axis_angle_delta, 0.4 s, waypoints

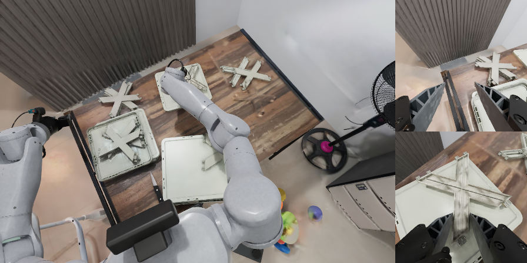R 610 -280 46, 36 -34 -87, -69 -72 0, 31. L 608 262 175, 68 -19 -71, -27 -96 0, 57. Camera 45 -84 935, 34 -16 -93, -43 -90 0

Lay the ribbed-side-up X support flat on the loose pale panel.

right position: -0.1 0.0 -1.9; rotation: 0.09 1.00 0.02 0.2; gripper: 2.1
left position: 0.0 0.0 0.0; gripper: 5.7
